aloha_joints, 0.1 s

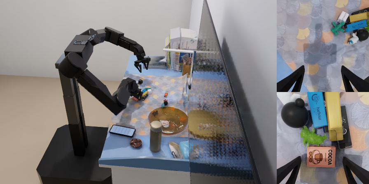R joints -47 6 89 -91 -49 -31 67, 349 111 25, 19 27 -94, 81 -58 0, 80. L joints 31 -70 -47 100 68 -16 -58, 389 357 129, 28 -24 -93, -65 -76 0, 68. Camera 534 -1550 1217, -8 82 -56, 100 10 0
[0.543, -1.221, -0.813, 1.741, 1.187, -0.277, -1.013, 0.68, -0.819, 0.108, 1.558, -1.585, -0.855, -0.537, 1.174, 0.80]

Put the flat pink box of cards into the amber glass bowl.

[0.543, -1.221, -0.813, 1.741, 1.187, -0.277, -1.013, 0.69, -0.810, 0.095, 1.564, -1.548, -0.856, -0.528, 1.155, 0.82]
